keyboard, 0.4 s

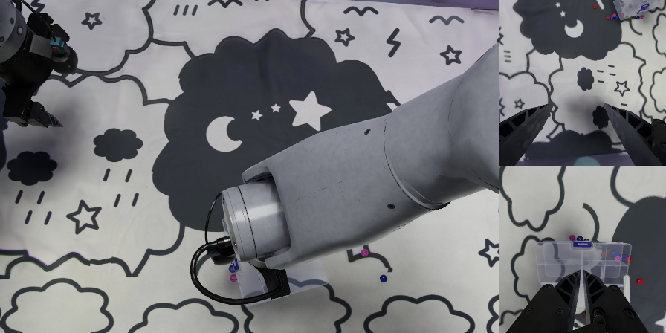R 32 825 120, -1 100 0, -27 0 96, 2. L -250 727 320, 19 98 -2, -12 1 -99, 78. Camera 865, 1 96 29, 100 -1 0

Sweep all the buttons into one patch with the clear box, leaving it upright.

R> d50 s21 q15 x2 L> x1
